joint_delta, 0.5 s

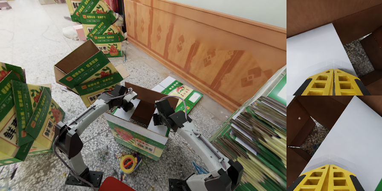R joints 35 84 84 -56 8 18, 317 -111 426, 52 22 -83, 28 -96 -7, 0. L joints -26 105 97 -46 13 11, 417 71 397, 43 -44 -79, -67 -75 5, 0. Camera -60 -41 1053, 66 4 -75, 8 -100 2

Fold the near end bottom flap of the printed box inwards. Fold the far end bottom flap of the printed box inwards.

R515506467535501499500 L492481469531485489500
